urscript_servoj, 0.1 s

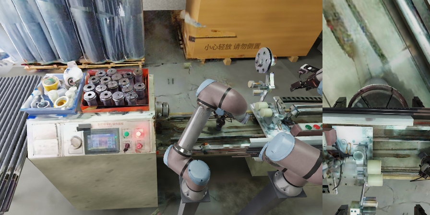R joints 45 -126 110 -94 -71 -41, 374 -341 582, 48 -1 -88, -1 100 -1, 87. L joints 47 -49 100 -140 -91 -103, 548 -49 77, -1 0 -100, -87 48 1, 87. Camera -427 496 1288, 70 -3 -71, -4 -100 0
servoj([0.7876, -2.1998, 1.9133, -1.6454, -1.2373, -0.7234]) # right
rq_move(2) # right
servoj([0.8239, -0.8560, 1.7371, -2.4446, -1.5845, -1.8003]) # left
rq_move(3) # left

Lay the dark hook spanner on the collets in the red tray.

servoj([0.8243, -0.8891, 1.7335, -2.4110, -1.5839, -1.8000]) # left
rq_move(0) # left
